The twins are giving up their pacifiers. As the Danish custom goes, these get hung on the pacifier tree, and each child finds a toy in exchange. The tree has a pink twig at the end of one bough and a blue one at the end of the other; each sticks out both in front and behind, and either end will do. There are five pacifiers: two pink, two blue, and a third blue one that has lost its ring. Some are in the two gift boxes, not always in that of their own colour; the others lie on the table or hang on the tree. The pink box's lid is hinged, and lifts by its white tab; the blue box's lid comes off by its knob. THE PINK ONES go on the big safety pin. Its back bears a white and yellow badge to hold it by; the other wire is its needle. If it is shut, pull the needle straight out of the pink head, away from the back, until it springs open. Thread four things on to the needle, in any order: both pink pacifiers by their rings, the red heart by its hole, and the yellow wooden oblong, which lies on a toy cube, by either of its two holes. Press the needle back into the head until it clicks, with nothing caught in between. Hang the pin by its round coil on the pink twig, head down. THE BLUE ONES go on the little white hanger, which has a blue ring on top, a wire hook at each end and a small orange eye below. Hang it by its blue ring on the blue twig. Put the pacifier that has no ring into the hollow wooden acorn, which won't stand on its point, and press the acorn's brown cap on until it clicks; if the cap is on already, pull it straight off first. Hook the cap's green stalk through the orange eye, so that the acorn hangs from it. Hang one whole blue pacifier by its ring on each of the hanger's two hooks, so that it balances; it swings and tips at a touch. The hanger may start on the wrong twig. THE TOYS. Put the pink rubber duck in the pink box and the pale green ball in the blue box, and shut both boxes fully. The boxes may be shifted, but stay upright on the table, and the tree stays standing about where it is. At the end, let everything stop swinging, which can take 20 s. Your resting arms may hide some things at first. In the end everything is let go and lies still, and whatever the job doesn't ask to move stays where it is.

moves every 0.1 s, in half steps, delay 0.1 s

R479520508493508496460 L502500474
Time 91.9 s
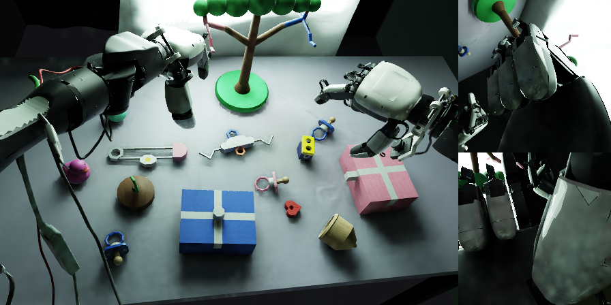C556 R564636361456589513559540430095 L497635370558581493520494598095

R458540516487514491460 L502500448
R439544506486508492460 L503500438
R424538506484506494469 L499500436
R420536513486508492481 L496500434
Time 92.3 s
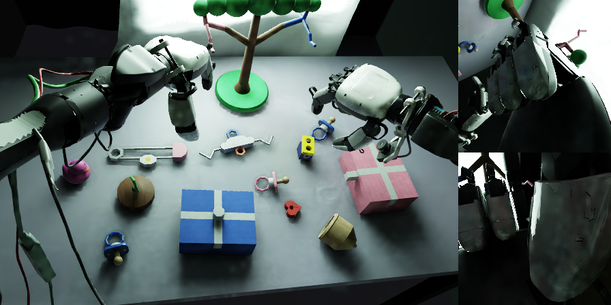C556 R560643365463592511552530420051 L499635362558581492521495598095

R417528513487506496492 L495500438
R414526513487506496500 L492500462
R416530517487510493500 L491500486
R419524520488510495500 L493500499
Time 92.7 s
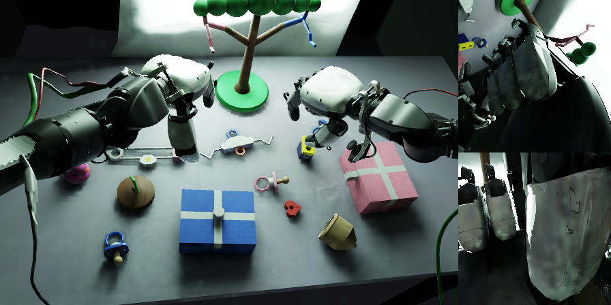C556 R550650368471596504546518413038 L500635353558581492521494598095

R417526519488510495500 L494500500
R421528520488510495500 L496500499
R428528518490508493500 L496500499
R445518512494504495500 L496500499
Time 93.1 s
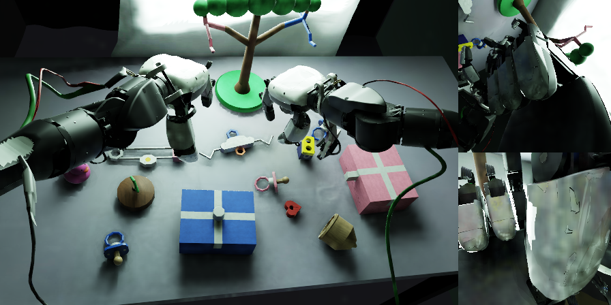C556 R538656372476597497538507408038 L499635353558581493521494598095

R458518507497502497500
R470522505499502499500
R479524505499504499500
R486524503
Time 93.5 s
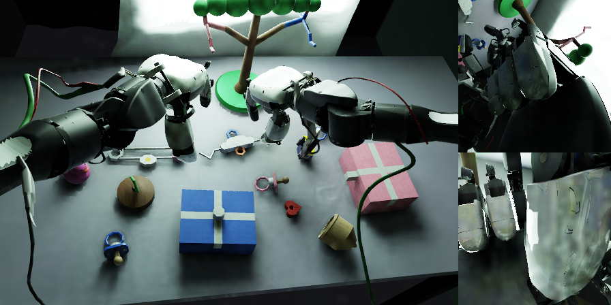C556 R532660374477597495535504406038 L499635353558581493520494598095

R487520502497500497500
R489518500
R489516503500502497500
R490516502
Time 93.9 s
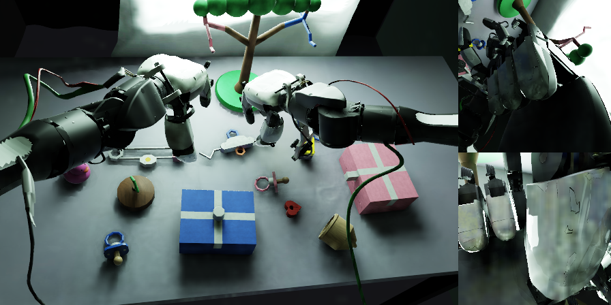C556 R530663375478597494533502406038 L498635353558581493520494598095

R489516500499500499500
R493510499
R497504500
hold
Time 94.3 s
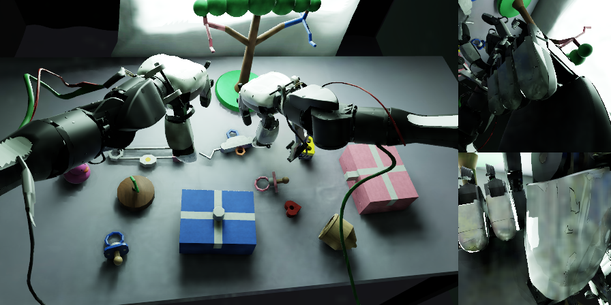C556 R529665375479597494533501406038 L499635353558581493520494598095

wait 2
R497524500
R496546499
R498552496
R498546493
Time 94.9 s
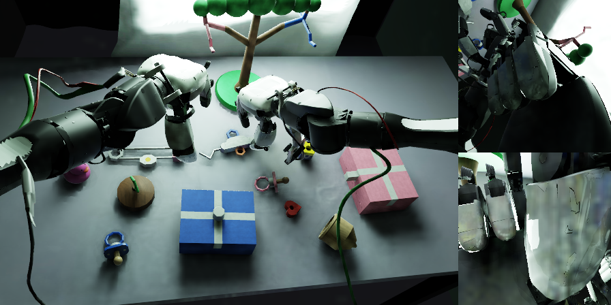C556 R528671375478597494533501405037 L499635353558581493520494598095

R498526496499500499465
R499510499499500499465
R500504500501500499479
R500502500501500499489
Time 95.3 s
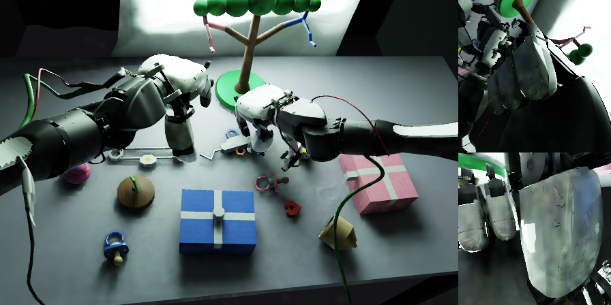C556 R528674375479598494533501406015 L499635353558581493520494598095

R500502497500500500489
R500502500500500500489
R506472500
R511440502504500501490
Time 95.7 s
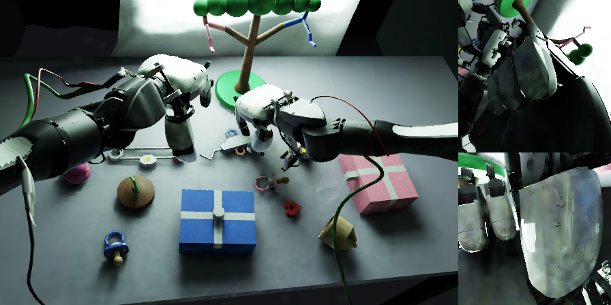C556 R528673374480598493533500406015 L499635353558581493520494598095

R522418509522500509490
R536408517536502514490
R556422511537504513490
R564432510536504511490
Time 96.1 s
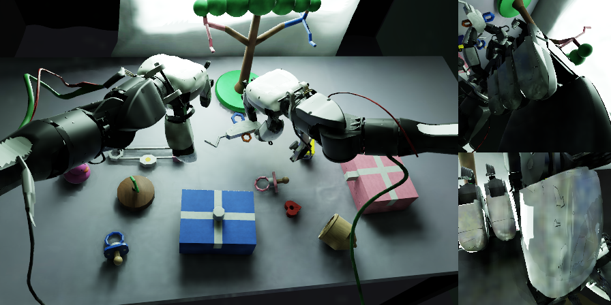C556 R530659376473596509533518408015 L499635353558581493520494598095

R570440510536504511490
R574442511536504511490
R575444513537504510490
R575446513537504510490
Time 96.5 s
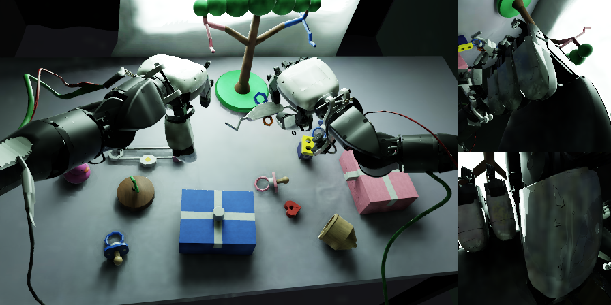C556 R540646378463587533530545416015 L499635353558581493520494598095

R575446513536506511490
R574446514534506510490
R573444516537506510490
R571442517539504511490
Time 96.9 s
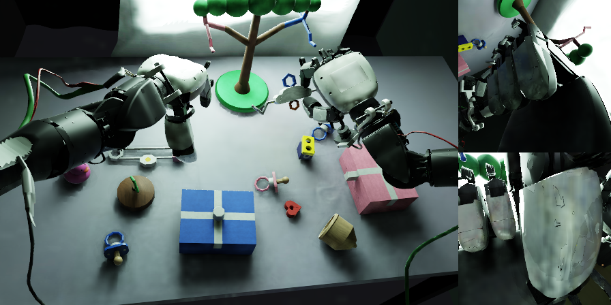C556 R551635380456572554524567430015 L499635353558581493520494598095

R569446520536504511490
R566450526536506509490
R545474531523506505490
R519498529509504503490
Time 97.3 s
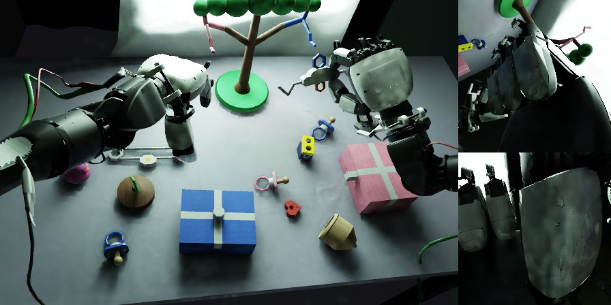C556 R562625383452554569518583448015 L499635353558581493520494598095

R504506523
R494506516
R495504514
R495502514
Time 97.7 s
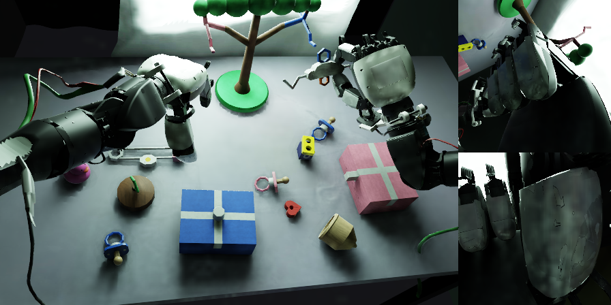C556 R563627387453553571517584449015 L499635353558581493520494598095

R496502516
R495500512
R496496507
R496494504
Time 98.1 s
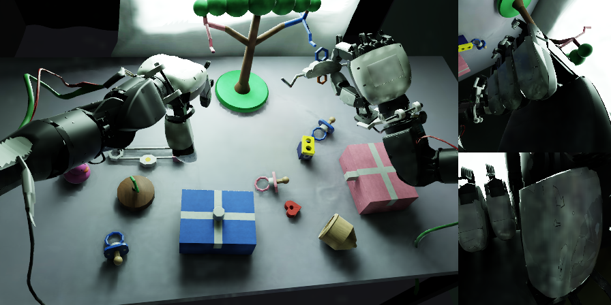C556 R563628389453553571517584449015 L499635353558581493520494598095

R497494503
R499494501
R499494501
R499494501
R499496501
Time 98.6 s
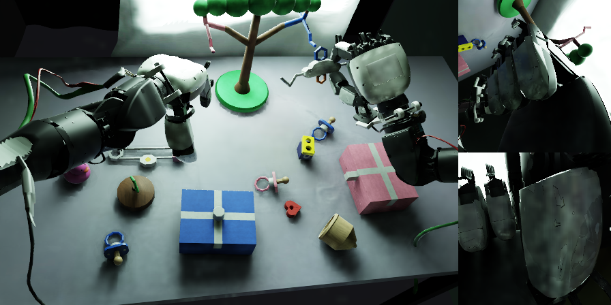C556 R563627389453552571517584449015 L499635353558581493520494598095

hold
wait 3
R497500503494504503490
R496500507488508508490
R491506522492504506490
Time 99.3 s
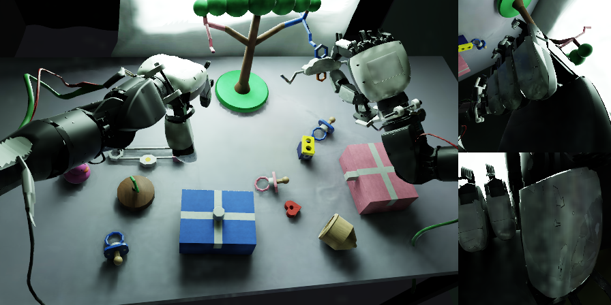C556 R563627391453553571514584447015 L499635353558581493520494598095

R486508530
R490512529
R495514526
R495512523
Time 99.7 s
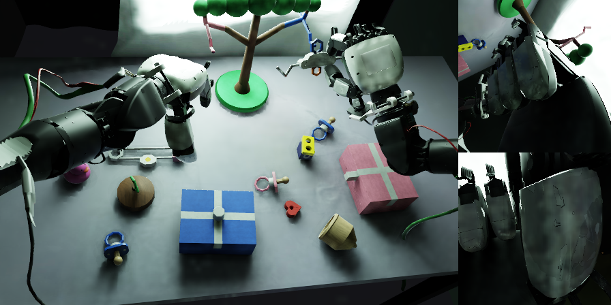C556 R561628395453554570512583445015 L499635353558581493520494598095

R494512519
R495508512
R496508510
R495510512
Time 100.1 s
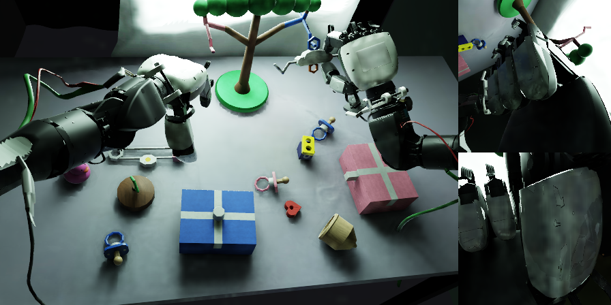C556 R561630398453554570512583445015 L499635353558581493520494598095

R496510513
R496510513
R497508509500500500528
R499504504500500500528
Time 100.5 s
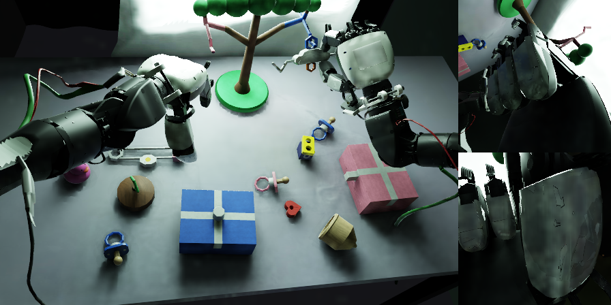C556 R560631401453553570512583445016 L499635353558581493520494598095

R499504499500500500519
R499504499499500499512
R499504499499500499508
R501504499500500500506
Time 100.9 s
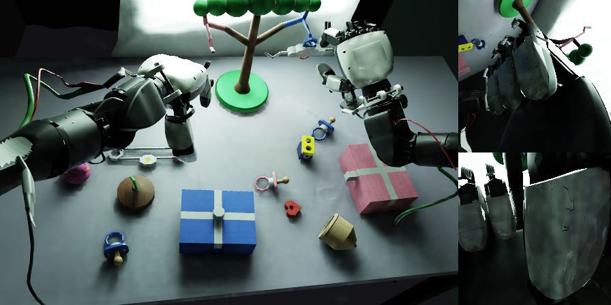C556 R560631401452553570512583445030 L499635353558581493520494598095

R501502499500500500505
R500502500499500499505
R500502500500500500505
hold
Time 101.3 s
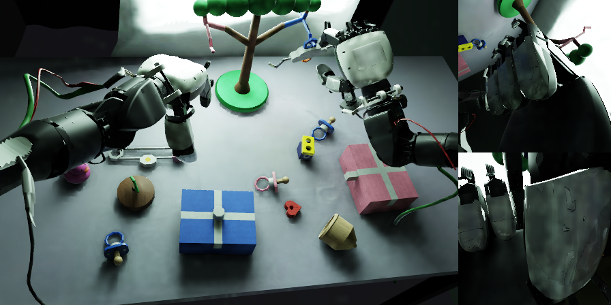C556 R560632401452553570512583445032 L499635353558581493520494598095

hold
hold
hold
hold
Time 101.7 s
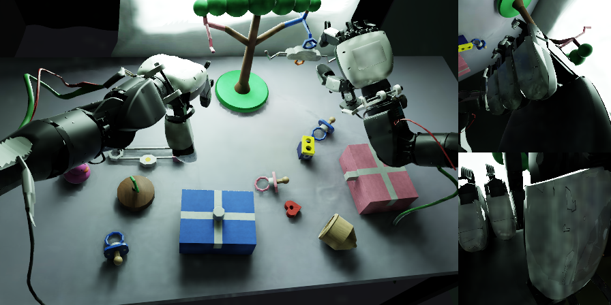C556 R560631401452553570512583446032 L499635353558581493520494598095

hold
hold
hold
hold
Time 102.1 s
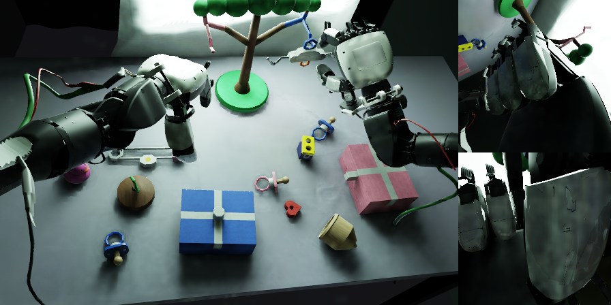C556 R560632401453553570512583446032 L499635353558581493520494598095

hold
hold
hold
hold
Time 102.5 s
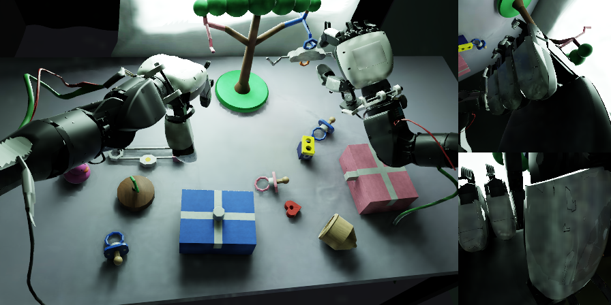C556 R560632401453553570512583446032 L499635353558581493520494598095

hold
R509488484
R521476468
R528466458
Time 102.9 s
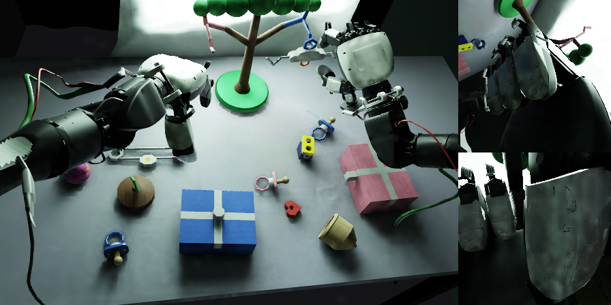C556 R560631399452553570512583445032 L499635353558581493520494598095

R535464459
R529490454486502495496
R523518445471504490500
R513530439464502489500
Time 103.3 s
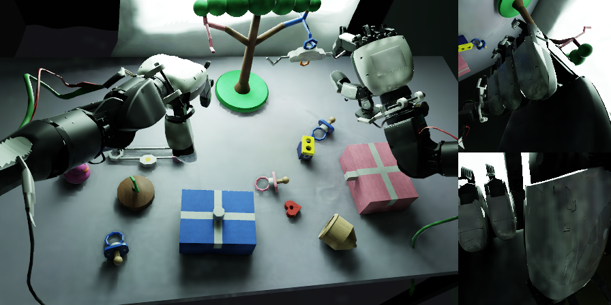C556 R565628391455558568513579440032 L499635353558581493520494598095

R509528435463500490500
R510528436464502491500
R510524439467502491500
R508524439466502490500
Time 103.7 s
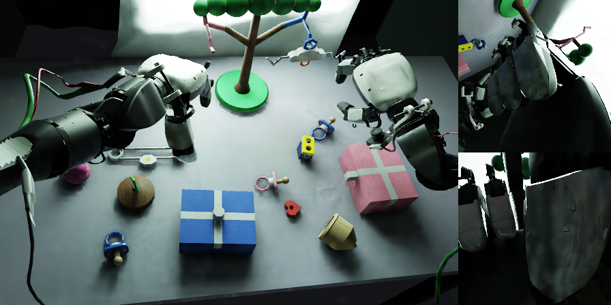C556 R568636379461577551516560422032 L499635353558581493520494598095

R506526440466502490500
R505524439466500493500
R505524439466500493500
R505524442467502491500
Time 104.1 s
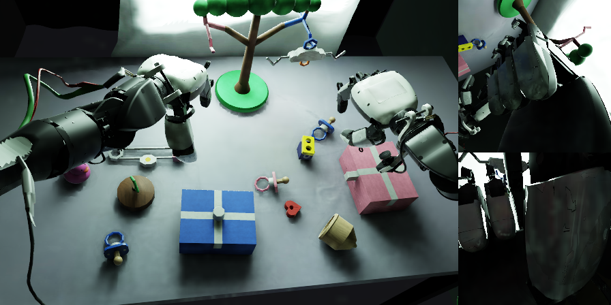C556 R570644367469590530518537409032 L499635353558581493520494598095

R504524443469502493500
R501524449470502494500
R501522457474500495500
R502516469480500498500
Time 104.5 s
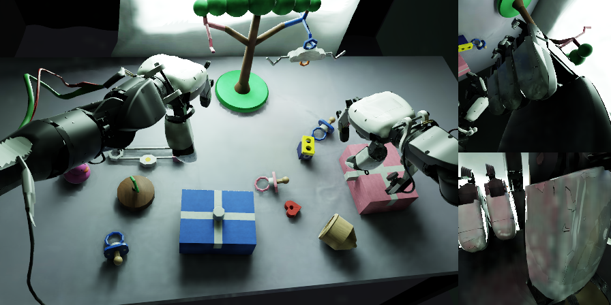C556 R572651355477597507517511402032 L499635353558581493520494598095

R504516481487500499500
R505518488493500499500
R507518493494500497500
R507518493494500497500
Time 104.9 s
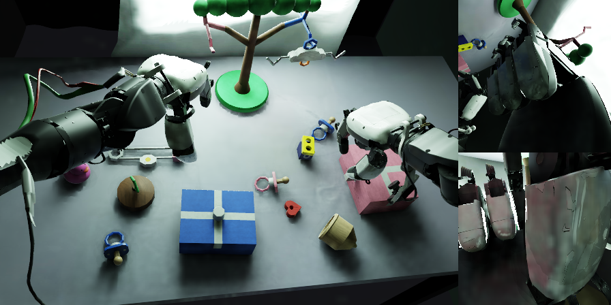C556 R573654352478597501517505402032 L499635353558581493520494598095

R504516493
R504516493496500499500
R505516491494500497500
R505514494494500500500
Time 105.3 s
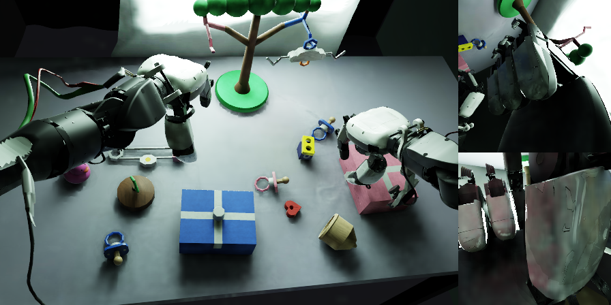C556 R574657351479598499516502401032 L499635353558581493520494598095

R501508496
R503504497
hold
hold
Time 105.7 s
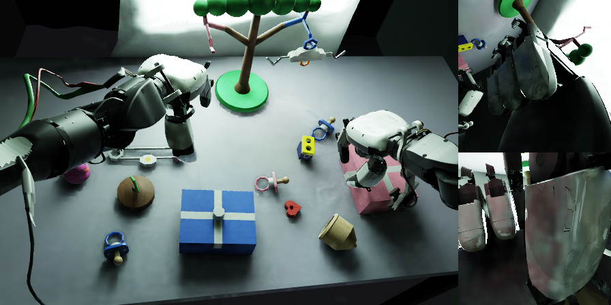C556 R575658350478598496516500401032 L499635353558581493520494598095

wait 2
R507518501
R514534502
R518542501
R517538499
R510522498500500497476
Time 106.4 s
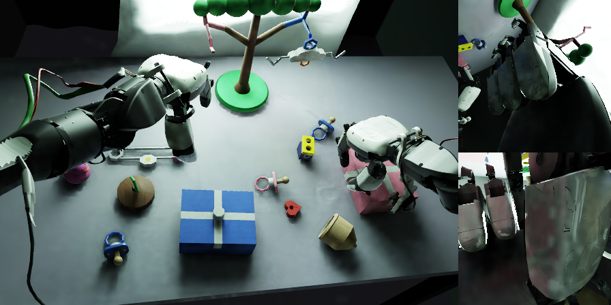C556 R577663351478597497517500401032 L499635353558581493520494598095

R506510497500502497476
R503502500500502497485
hold
hold
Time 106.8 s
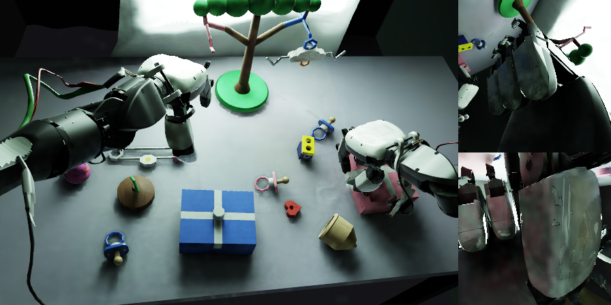C556 R577665351478598496517500401013 L499635353558581493520494598095

hold
R513470504501500496500
R524440506501500490500
R539420514505502491500
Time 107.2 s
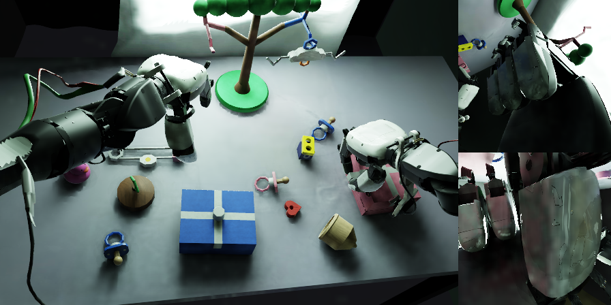C556 R579664350482598494517497401013 L499635353558581493520494598095

R543414521508502494500
R552424524509502503492
R555434526508502512492
R559450522504502523492
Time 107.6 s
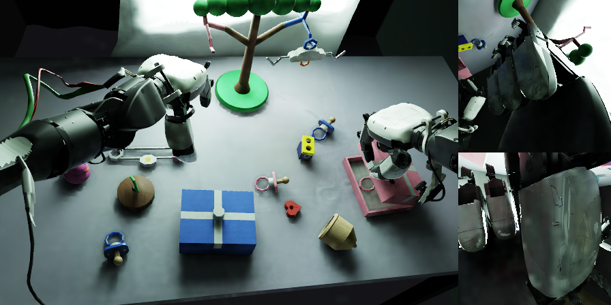C556 R585651350482598493517497402013 L499635353558581493520494598095

R559460519500504533492
R570476513495504528492
R577486511494504524492
R578492513494504524492
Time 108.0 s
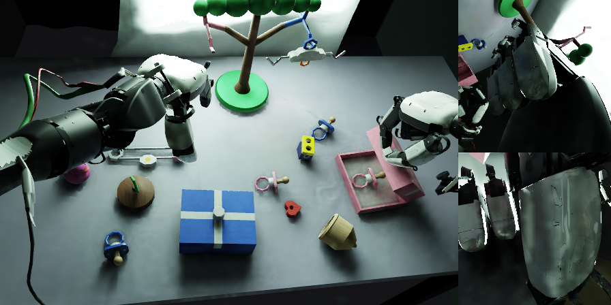C556 R590644353456589492518500402013 L499635353558581493520494598095

R576494516495504526492
R573496519498504526492
R569500517500502527492
R547506511502498513492
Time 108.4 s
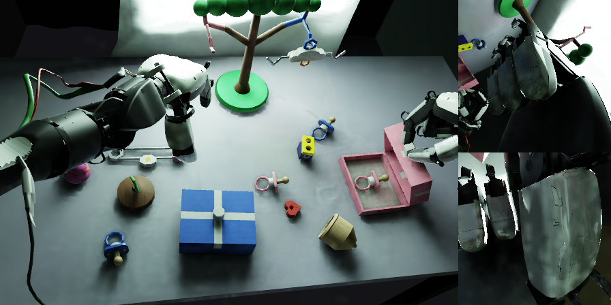C556 R600641354434575488516498401013 L499635353558581493520494598095

R540510507502498510492
R536508506496500516492
R537510504495498517492
R527512503497498509492
